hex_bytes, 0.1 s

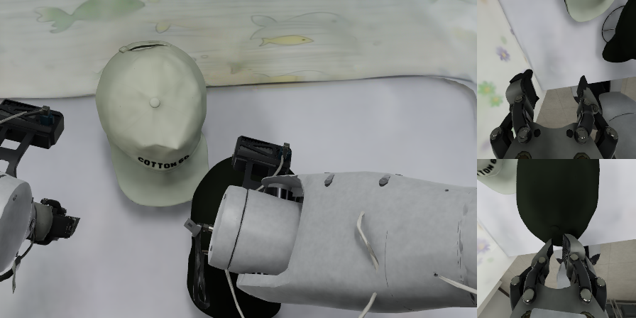R 12 766 168, -7 98 20, 97 11 -21, 15. L -239 690 185, -6 97 25, 97 11 -20, 69. Camera 1023, 0 94 35, 100 0 0

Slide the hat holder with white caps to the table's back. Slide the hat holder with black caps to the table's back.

8A088681D8157E97ACFFF8008008008008008006B6
